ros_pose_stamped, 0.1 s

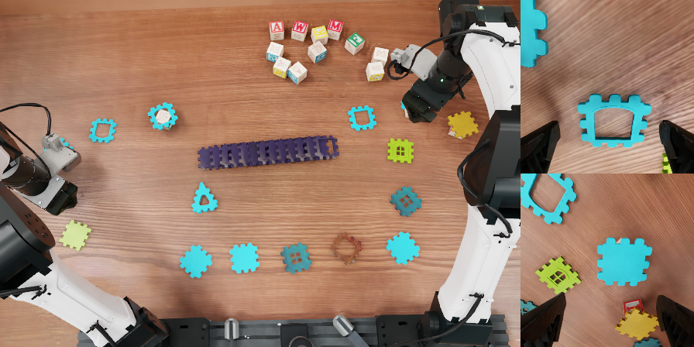R 435 -282 83, 0 0 -100, 71 -71 -1, 81. L 284 477 16, -1 1 -100, -52 -86 0, 79. Camera 34 33 887, 31 2 -95, -2 -100 -3
right_pose: {position: {x: 0.4350, y: -0.2815, z: 0.0834}, orientation: {x: -0.924, y: -0.383, z: 0.001, w: 0.002}}
right_gripper: {position: 0.0810}
left_pose: {position: {x: 0.2840, y: 0.4775, z: 0.0160}, orientation: {x: -0.963, y: 0.269, z: 0.005, w: 0.002}}
left_gripper: {position: 0.0792}

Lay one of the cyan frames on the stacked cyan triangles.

right_gripper: {position: 0.0799}
left_pose: {position: {x: 0.2819, y: 0.4752, z: 0.0132}, orientation: {x: -0.962, y: 0.273, z: 0.007, w: -0.004}}
left_gripper: {position: 0.0804}
